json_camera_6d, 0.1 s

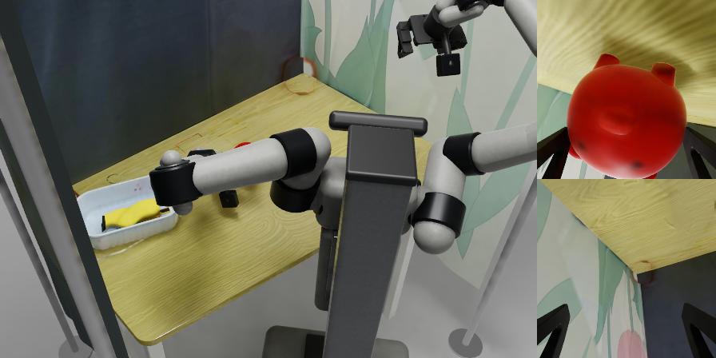R 332 -279 1189, -11 32 94, -98 13 -15, 89. L -74 -37 1475, 35 -1 94, -94 5 35, 88. Base. Camera 1031, 0 -74 -67
{"right": {"position": [0.332, -0.279, 1.189], "rotation": [0.168, 0.940, -0.297, -0.980, 0.127, -0.153], "gripper": 0.089}, "left": {"position": [-0.074, -0.037, 1.475], "rotation": [0.052, 0.999, -0.010, -0.936, 0.052, 0.349], "gripper": 0.088}, "base": [0.000, 0.000, 0.000]}

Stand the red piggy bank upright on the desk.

{"right": {"position": [0.332, -0.279, 1.189], "rotation": [0.168, 0.939, -0.299, -0.980, 0.126, -0.155], "gripper": 0.089}, "left": {"position": [-0.072, -0.037, 1.476], "rotation": [0.050, 0.999, -0.007, -0.934, 0.049, 0.353], "gripper": 0.088}, "base": [0.000, 0.000, 0.000]}
